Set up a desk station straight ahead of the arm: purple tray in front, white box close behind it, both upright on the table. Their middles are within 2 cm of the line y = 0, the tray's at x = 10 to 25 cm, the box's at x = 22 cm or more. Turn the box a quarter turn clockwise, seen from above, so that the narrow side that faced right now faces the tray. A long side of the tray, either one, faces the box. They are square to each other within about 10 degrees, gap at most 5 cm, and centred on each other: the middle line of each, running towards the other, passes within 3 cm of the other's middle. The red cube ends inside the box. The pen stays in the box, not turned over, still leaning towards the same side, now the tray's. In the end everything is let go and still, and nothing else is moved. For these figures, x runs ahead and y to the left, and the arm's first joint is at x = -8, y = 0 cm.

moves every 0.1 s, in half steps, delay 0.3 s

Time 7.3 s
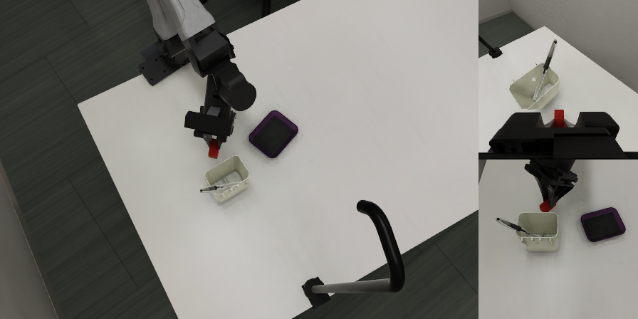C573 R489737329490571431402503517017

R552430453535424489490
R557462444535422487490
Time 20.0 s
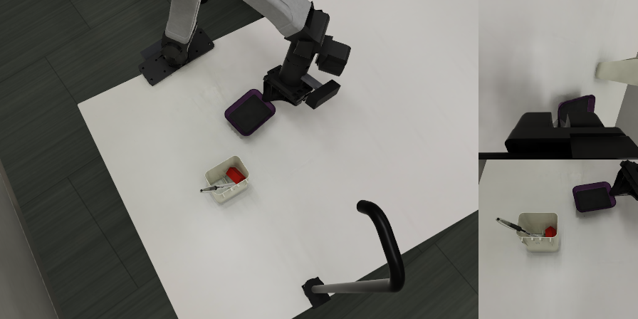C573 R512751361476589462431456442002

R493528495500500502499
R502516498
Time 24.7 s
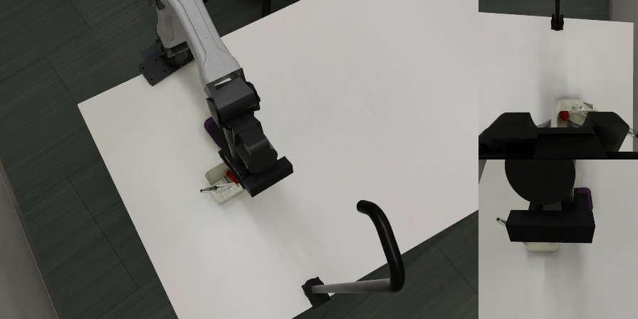C573 R505737317519593468416498446032

hold
hold
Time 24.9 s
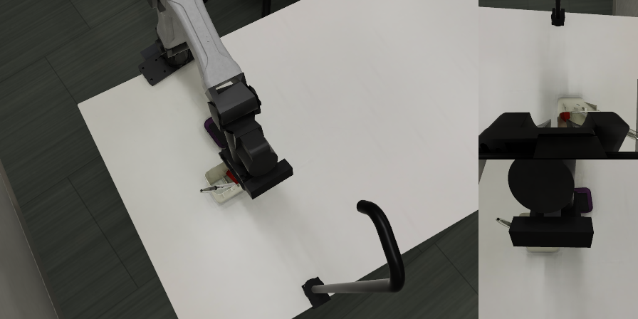C573 R505738317518594470416499446032

hold
R500500498500500500468
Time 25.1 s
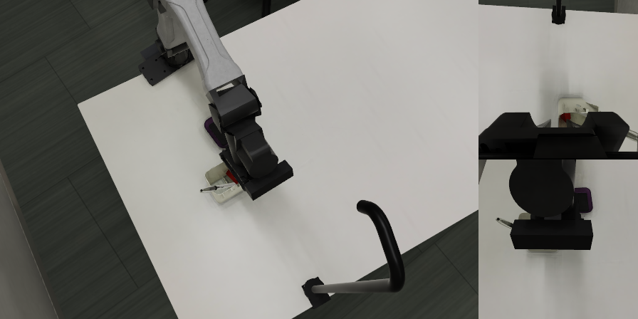C573 R505739317518594470416499445032

R500500498500500500468
R500500498500500500482
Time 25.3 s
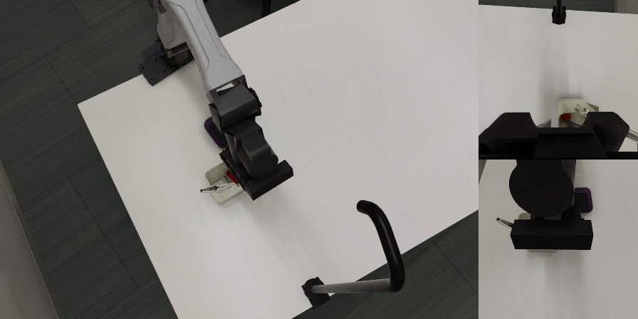C573 R505739317519594470416499445032

hold
hold
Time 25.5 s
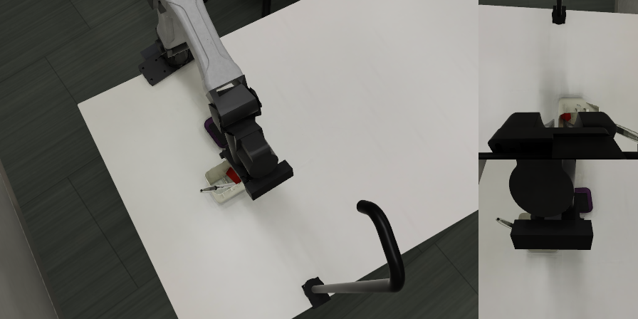C573 R505739317519594471416499445001

hold
R505470493496504499500
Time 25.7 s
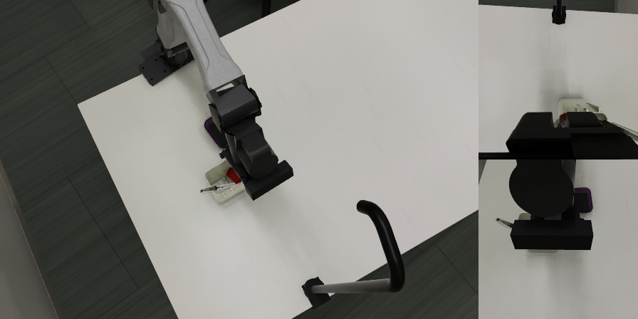C573 R505739317519594471416499445001

R510440487493506495500
R519444487494520497500
R528458484493532495500
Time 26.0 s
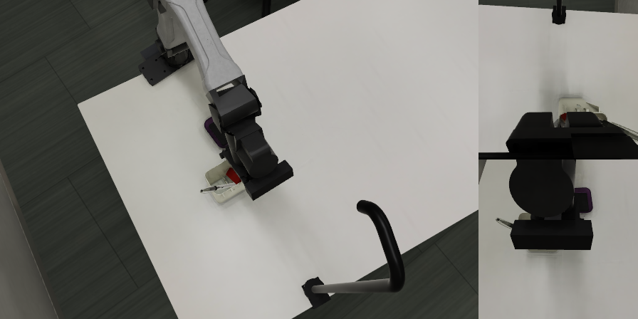C573 R505739318518594471416499445001

R531476490496546497500
R534486496498556500500
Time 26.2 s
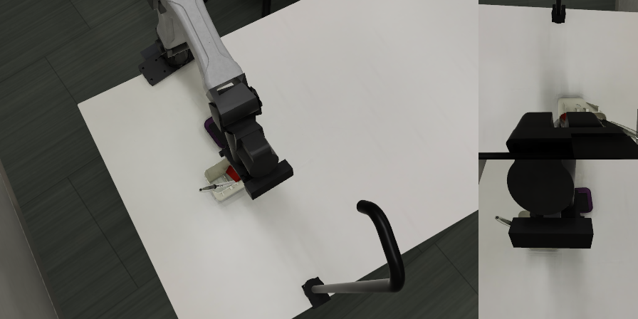C573 R505735317519594470415500448001

R535482493496564501500
R535478489492568499500
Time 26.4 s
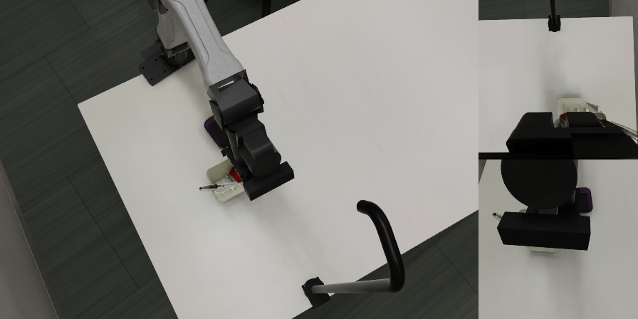C573 R507734317517594469410502456001

R530476486490570499500
R528478486490570499500
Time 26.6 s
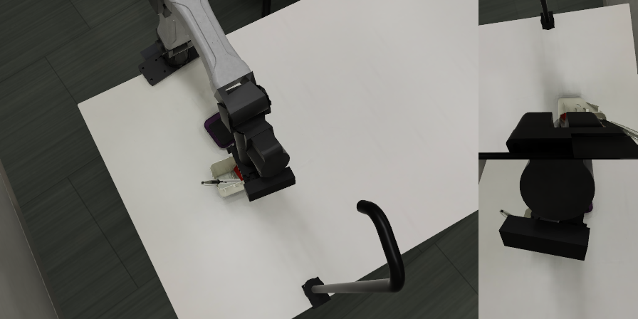C573 R510735318513594470406502465001

R526478484490570499500
R526478484490572499500
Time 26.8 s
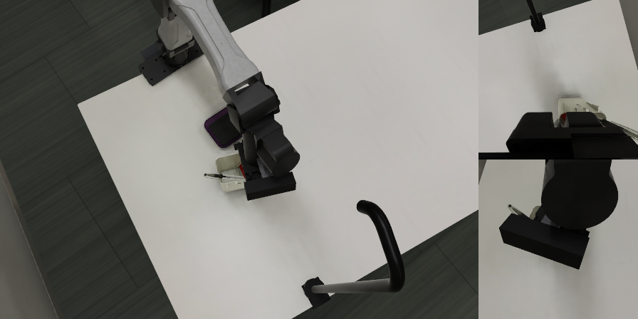C573 R512735318507595469402501480001

R524478485488572498500
R526478484488570498500
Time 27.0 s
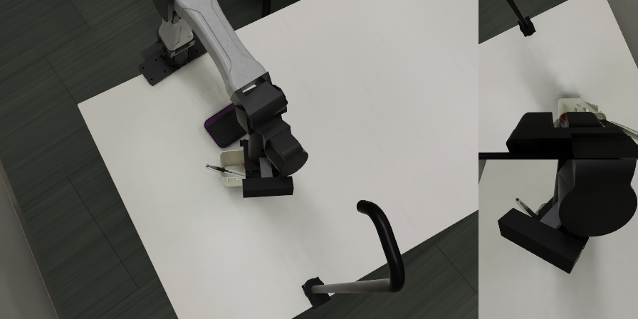C573 R514735318501595468400500496001

R524480487488570498500
R524480485488570498500
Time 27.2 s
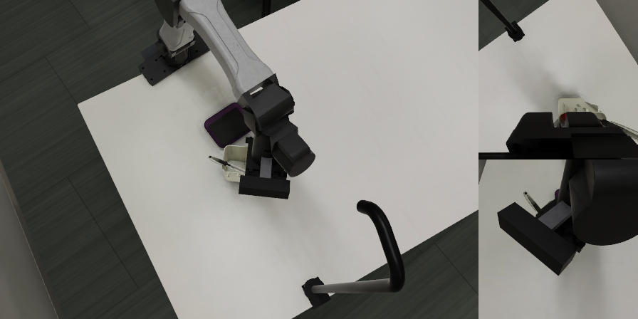C573 R516735318493595470402499518001

R522480487486570498500
R520480487486568498500
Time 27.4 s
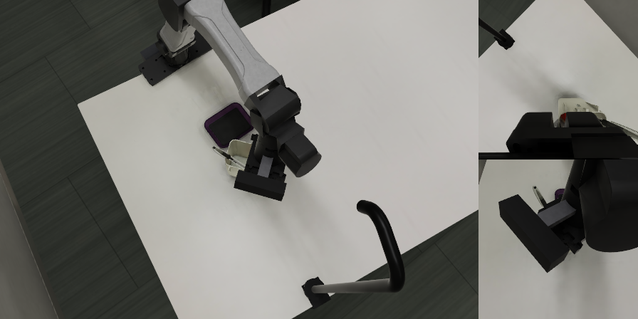C573 R518735319488595471406498534001

R517482492486566498500
R515484492488562498500
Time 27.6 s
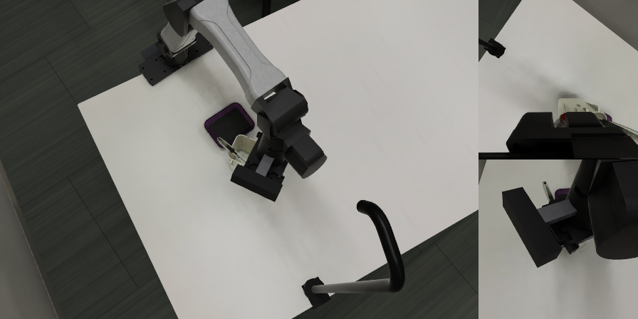C573 R519735319482595474413497549001

R511498494488550500500
R507510495490540499500
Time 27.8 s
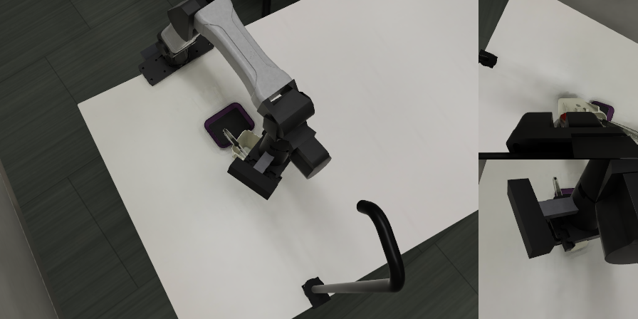C573 R520735319477595477422497563001

R506516497490524501500
R500520502494514503500
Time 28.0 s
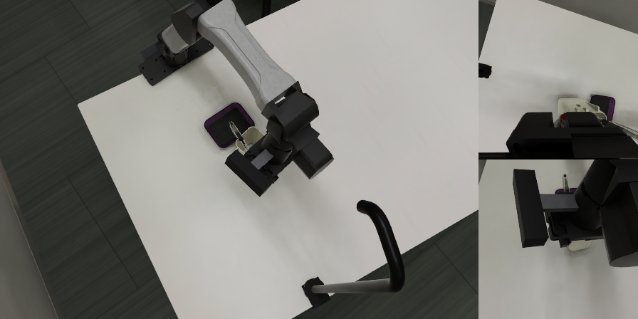C573 R521736319474594480432497573001

R499514504497506504500
R500504502497502504500
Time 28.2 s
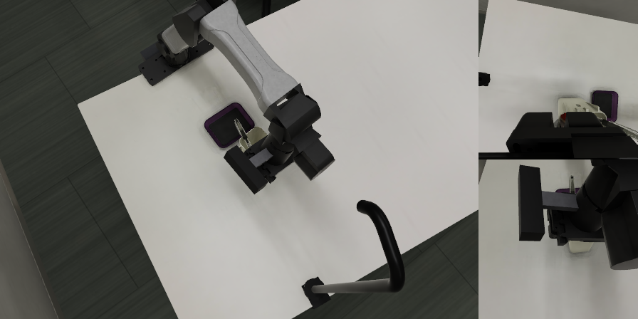C573 R521737319473594480438499579001

R500500502497500504500
hold
